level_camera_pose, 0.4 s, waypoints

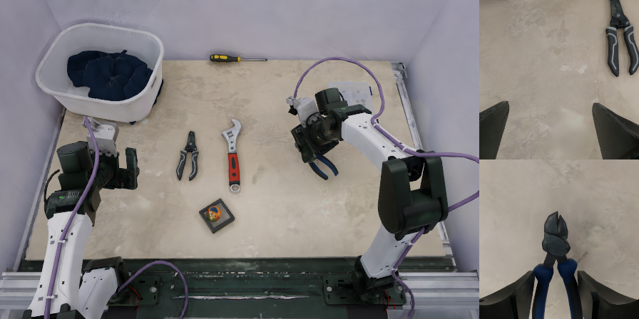R 210 889 523, -26 91 32, 80 2 60, 46. L -298 814 434, 12 59 80, 99 0 -15, 87. Camera 962, 1 87 49, 100 -1 0
R553722381474591532580502560046 L426704359512559580599500485087

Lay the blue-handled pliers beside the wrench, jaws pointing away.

R539726394501588548600500499001 L426703359512558580599500485088
